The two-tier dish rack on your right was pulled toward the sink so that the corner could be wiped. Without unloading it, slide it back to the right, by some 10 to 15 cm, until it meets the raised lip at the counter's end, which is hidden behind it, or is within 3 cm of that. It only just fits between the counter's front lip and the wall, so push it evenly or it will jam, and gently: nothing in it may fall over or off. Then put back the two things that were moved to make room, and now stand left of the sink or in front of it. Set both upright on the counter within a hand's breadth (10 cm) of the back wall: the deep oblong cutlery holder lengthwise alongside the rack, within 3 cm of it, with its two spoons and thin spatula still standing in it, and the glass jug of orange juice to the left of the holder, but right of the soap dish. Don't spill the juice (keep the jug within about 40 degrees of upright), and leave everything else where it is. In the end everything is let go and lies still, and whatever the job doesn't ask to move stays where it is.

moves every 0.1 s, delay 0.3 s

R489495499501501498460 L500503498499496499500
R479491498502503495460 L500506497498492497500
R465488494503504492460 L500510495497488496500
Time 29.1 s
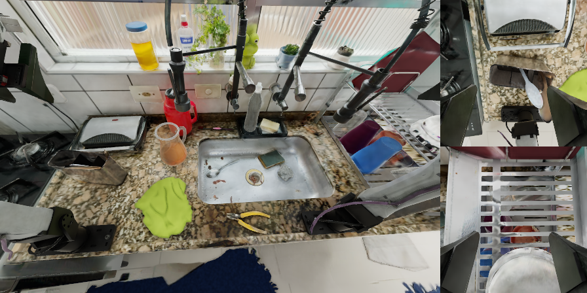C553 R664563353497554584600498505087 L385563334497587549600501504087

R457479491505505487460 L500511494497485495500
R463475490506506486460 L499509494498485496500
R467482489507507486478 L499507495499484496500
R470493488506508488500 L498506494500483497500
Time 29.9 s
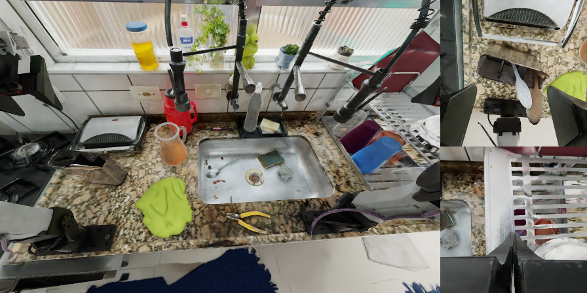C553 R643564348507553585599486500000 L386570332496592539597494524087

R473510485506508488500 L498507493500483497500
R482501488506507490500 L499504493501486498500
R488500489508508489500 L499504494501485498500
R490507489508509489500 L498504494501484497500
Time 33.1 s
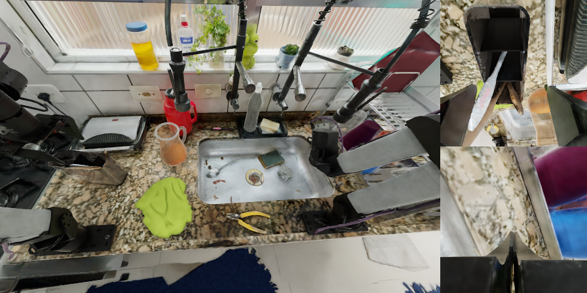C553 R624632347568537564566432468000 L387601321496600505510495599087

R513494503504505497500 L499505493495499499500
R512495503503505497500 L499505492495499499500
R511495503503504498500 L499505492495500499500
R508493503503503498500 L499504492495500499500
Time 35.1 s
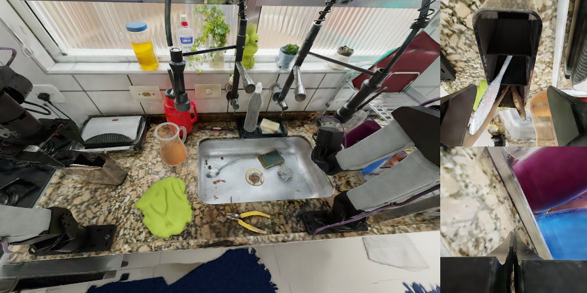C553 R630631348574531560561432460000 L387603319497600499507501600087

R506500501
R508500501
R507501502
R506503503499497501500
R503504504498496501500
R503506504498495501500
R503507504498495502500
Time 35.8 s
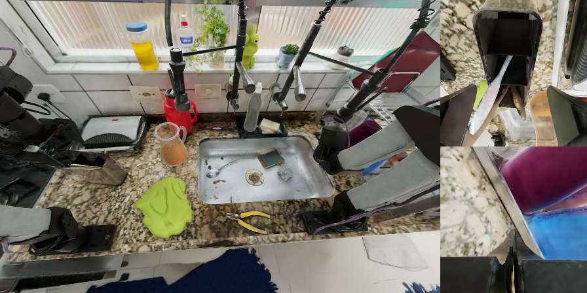C553 R633629347577529557559432456000 L387603319497600499507501600087

R504507503498495502500
R507506501498497501500
R510505499498498500500
R509505498
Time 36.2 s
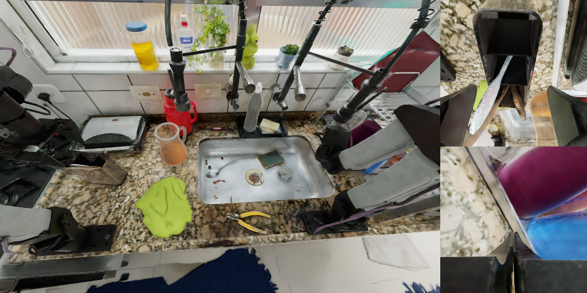C553 R635629349575530559560432457000 L387603319497600499507501600087

R510505497
R510505497
R512505496
R513504496
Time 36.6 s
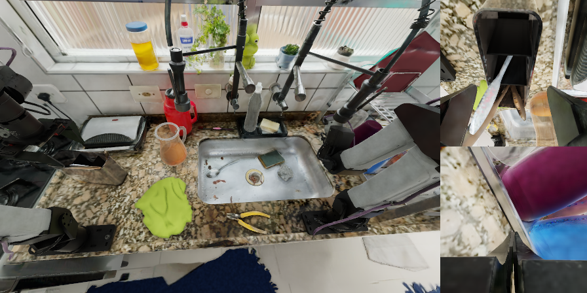C553 R636630350574530560562433458000 L387603319497600499507501600087

R513504496
R510504496497500499500
R510504496
R511503497
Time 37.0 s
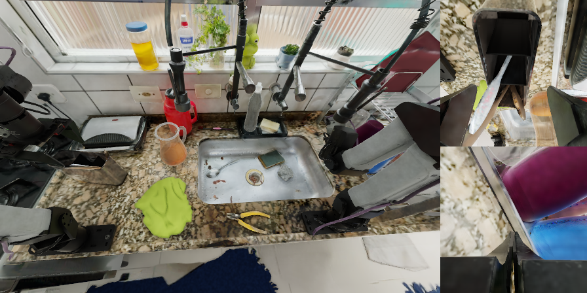C553 R639630350573530561562433459000 L387603319497600499507501600087

R513503497
R514503497
R514503497
R512503498
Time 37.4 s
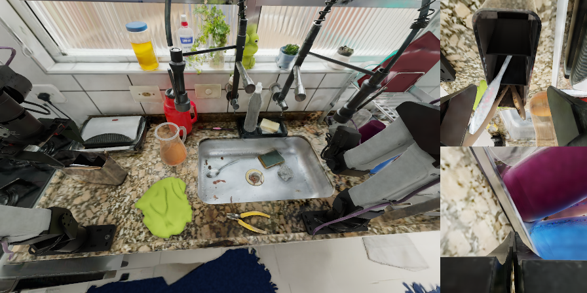C553 R641630350573531561562433459000 L387603319497600499507501600087

R511502499
R512501499
R513501500
R515500500
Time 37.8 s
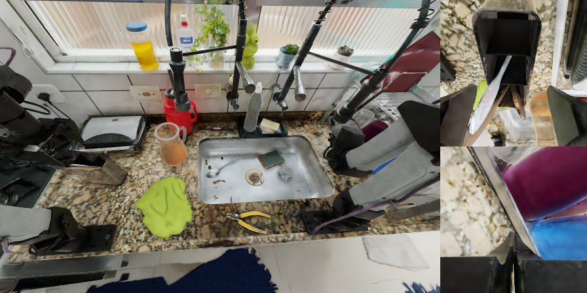C553 R644631350573531561562433460000 L387603319497600499507501600087

R515500501
R512499501
R512499502
R512499502
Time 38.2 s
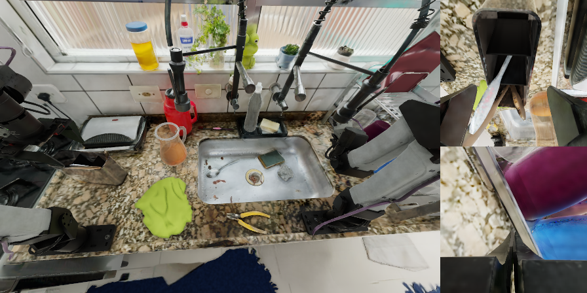C553 R646631349573532560562433460000 L387603319497600499507501600087

R514498502
R515498502
R515497503
R512497503
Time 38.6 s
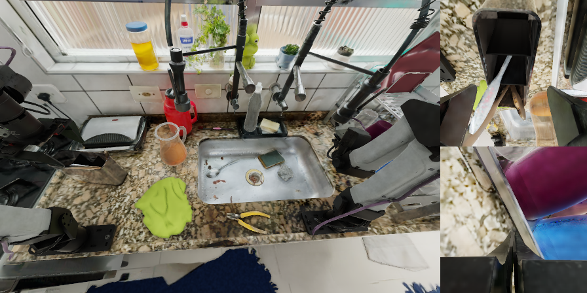C553 R648631349573533560563432461000 L387603319497600499507501600087

R512497504
R512497504
R514497504
R515496504
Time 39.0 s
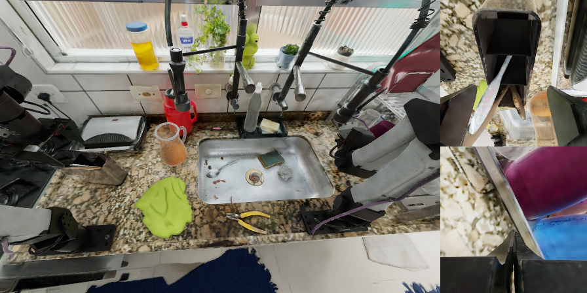C553 R651632349573533560562432461000 L387603319497600499507501600087

R515496504
R513496504
R513496504
R513495505
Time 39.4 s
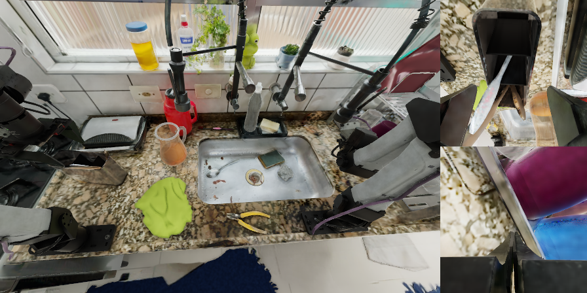C553 R654632349573534559563433461000 L387603319497600499507501600087

R514495505
R515495505
R516495505
R513495505
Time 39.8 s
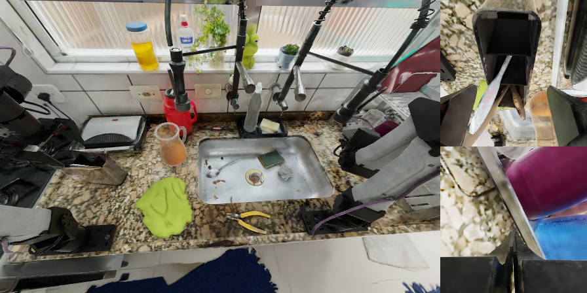C553 R656632349573534559563433461000 L387603319497600499507501600087

R513496505
R513496505
R515496505
R516495505
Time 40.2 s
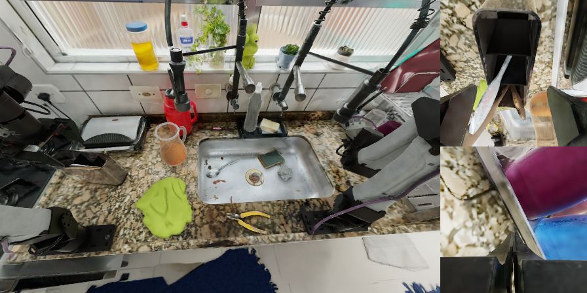C553 R659632349573534559563433461000 L387603319497600499507501600087

R516495505
R513495505
R513495505
R514495505
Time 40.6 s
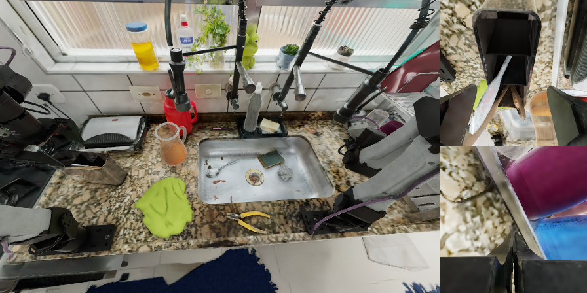C553 R662632350573534559563433461000 L387603319497600499507501600087

R515495505
R516495505
R516495505
R514495505
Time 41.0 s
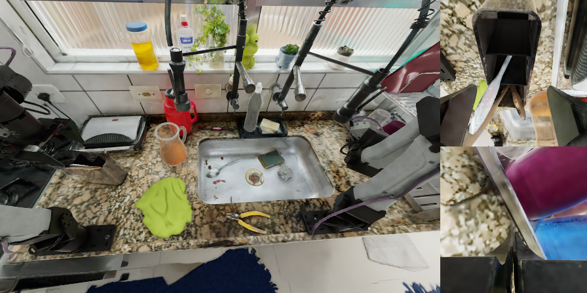C553 R664632350573534559563433461000 L387603319497600499507501600087

R514496505
R514496505
R515497505
R516496505
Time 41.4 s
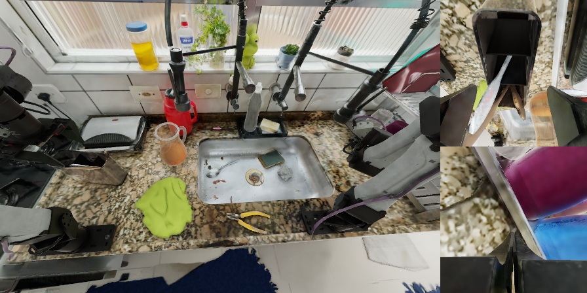C553 R667632350574533559562433460000 L387603319497600499507501600087

R516497505
R513497505
R513497504
R513497504
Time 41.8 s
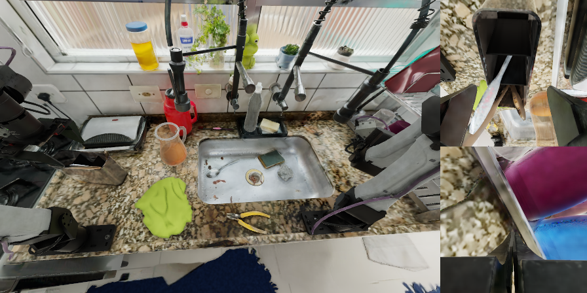C553 R669632350574533559562433460000 L387603319497600499507501600087

R515498504
R516498504
R516498504
R515498503
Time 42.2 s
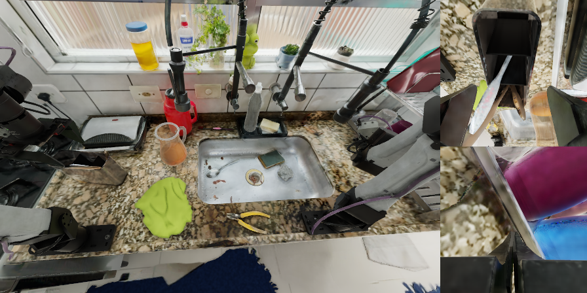C553 R672632351574533559562433460000 L387603319497600499507501600087

R516498502
R518497501
R519497500
R521497500
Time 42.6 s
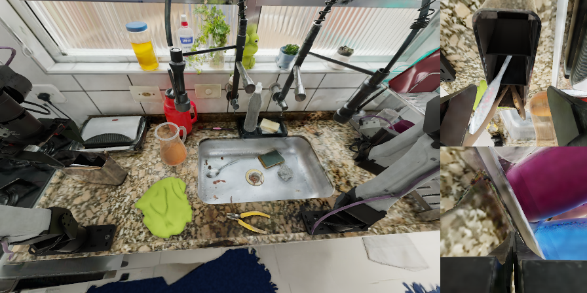C553 R673632352572533561563433461000 L387603319497600499507501600087

R521497499
R521496498500503498500
R524496497500503497500
R500500500500500500500
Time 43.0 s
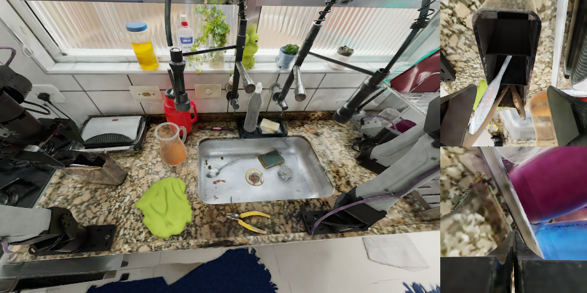C553 R675632353571533562565434462000 L387603319497600499507501600087

R500500500
hold
R502500498
R495496498
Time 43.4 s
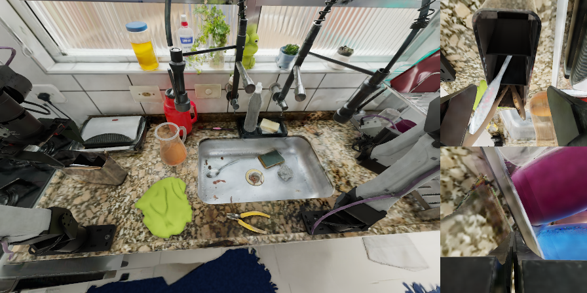C553 R675632353570534563566434463000 L387603319497600499507501600087

R487492498
R480476497
R474463495
R476474494499499503500
R482498492497499505500
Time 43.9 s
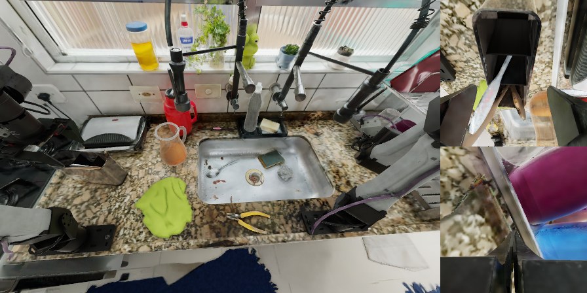C553 R674630353571533562564433462000 L387603319497600499507501600087

R486524490493499508500
R487529492492498509500
R487524494494498507500
R488522495495498507500
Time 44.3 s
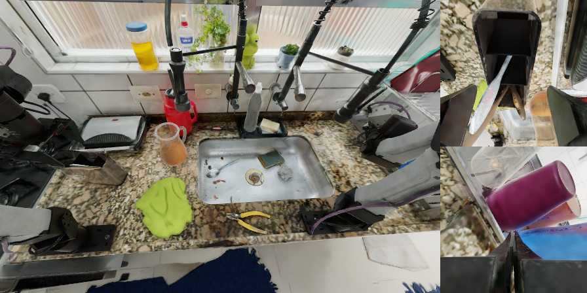C553 R671615354574525563559432457000 L387603319497600499507501600087

R490517497496498505500
R493510500498498504500
R496505501
R497502502
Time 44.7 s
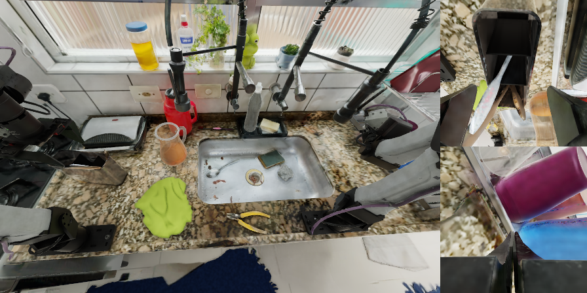C553 R670620352573531561562433460000 L387603319497600499507501600087

R498501502
R499500502
R499499502
R499499502
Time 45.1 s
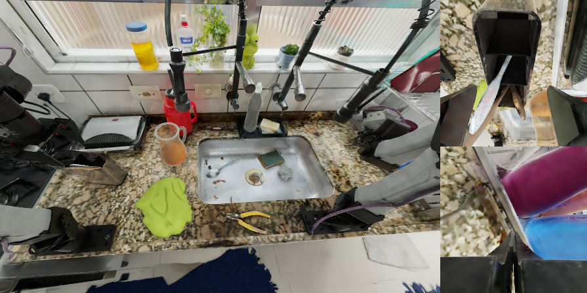C553 R669622351572534561564434461000 L387603319497600499507501600087

hold
hold
hold
hold
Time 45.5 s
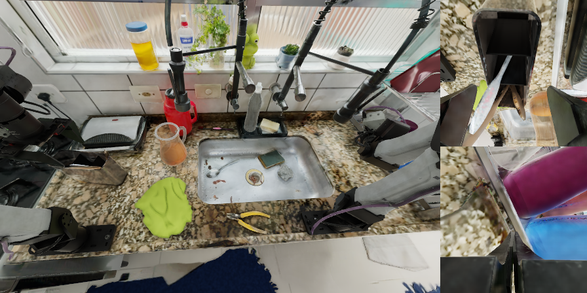C553 R668622352571534561565434462000 L387603319497600499507501600087

hold
R491495495503499502500
R481491489505499506500
R470485484509498509500
R466479483512498511500
